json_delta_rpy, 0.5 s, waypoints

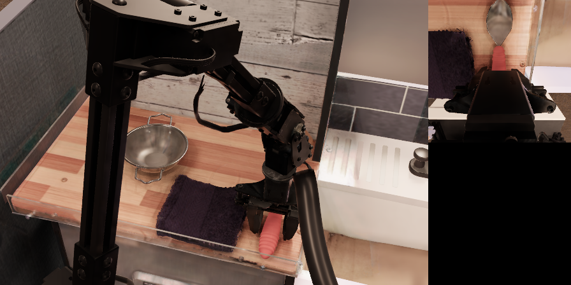R 246 -107 20, 0 0 -100, 3 -100 0, 31. Camera -211 -176 560, 71 23 -66, 30 -95 0

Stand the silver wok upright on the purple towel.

{"arm": {"position": {"x": 6.8, "y": 11.2, "z": 25.8}, "rotation": {"roll": 1.3, "pitch": 0.2, "yaw": 0.2}, "grip": 0.59}}
